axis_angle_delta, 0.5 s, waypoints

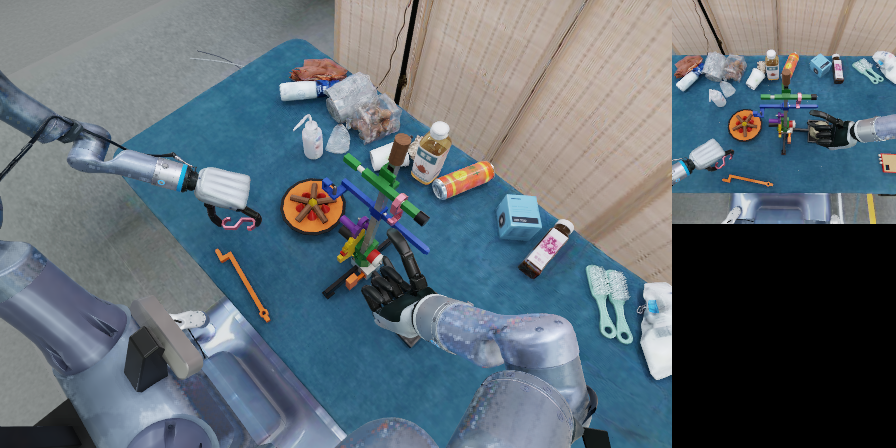R 407 -102 304, 57 82 -2, -1 -2 -100, 88, tips -12 80 136, -21 152 144, -24 79 88, -41 80 80, -57 82 66. L 297 231 74, -19 -26 -95, 69 -72 6, 77, tips 4 84 137, 18 147 151, 19 78 80, 37 82 73, 54 83 64. Camera 181 -221 850, 32 34 -89, 73 -68 0

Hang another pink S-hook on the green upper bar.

right position: -4.8 0.3 -1.4; rotation: -0.62 -0.03 -0.79 4.7; gripper: 8.0; thumb: 0.0 0.0 0.0; index: 0.0 -0.2 0.0; ring: 0.0 0.0 0.0; little: 0.0 0.0 0.0
left position: 3.0 -4.7 1.3; rotation: -0.85 -0.01 -0.52 2.4; gripper: 3.2; thumb: 0.0 0.0 0.0
